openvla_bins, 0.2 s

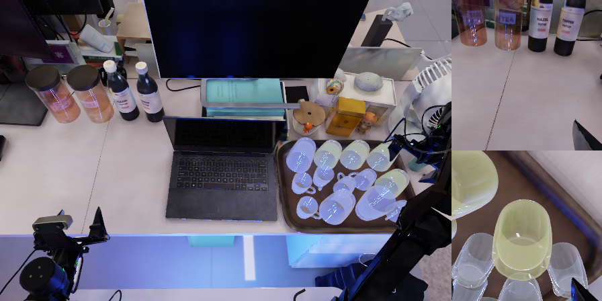R 495 51 822, -3 50 87, 71 62 -33, 82. L -357 155 738, -5 -75 66, 99 -10 -3, 87. Camera 847, 2 -51 -86

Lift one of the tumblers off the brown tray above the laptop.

131 129 131 125 129 131 238 128 128 128 128 128 128 255
